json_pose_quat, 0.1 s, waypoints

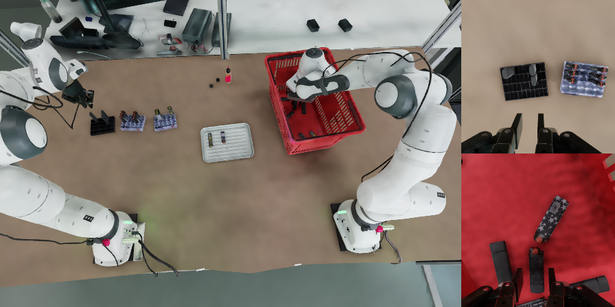R 608 -358 33, 0 0 -100, 27 96 0, 35. L 522 644 213, 0 0 -100, 2 -100 0, 22. Camera -175 15 1166, 41 -1 -91, -5 -100 -1
{"right": {"position": [0.608, -0.358, 0.033], "rotation": [0.001, 0.134, 0.991, -0.001], "gripper": 0.035}, "left": {"position": [0.522, 0.644, 0.213], "rotation": [0.001, 1.000, 0.012, -0.001], "gripper": 0.022}}

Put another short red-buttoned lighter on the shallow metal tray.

{"right": {"position": [0.607, -0.358, 0.028], "rotation": [0.001, 0.135, 0.991, 0.000]}, "left": {"position": [0.523, 0.645, 0.213], "rotation": [-0.001, 1.000, 0.013, -0.001]}}
